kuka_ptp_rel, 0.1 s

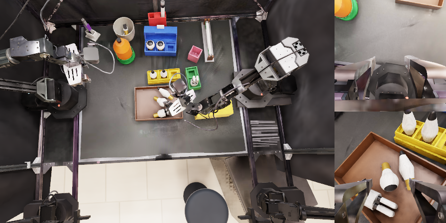R joints 25 10 32 -64 43 129, -49 -41 94, 40 58 -71, 61 -75 -26, 56. L joints 7 -39 32 2 87 -5, 33 282 253, 3 -15 -99, -99 -15 0, 47. Camera -287 -21 1020, 19 -1 -98, -6 -100 0

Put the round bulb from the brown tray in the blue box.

R: PTP_REL {A1 -0.10, A2 0.61, A3 -0.17, A4 -0.51, A5 -0.24, A6 0.49}
R: GRIP(56.5)
L: GRIP(46.3)
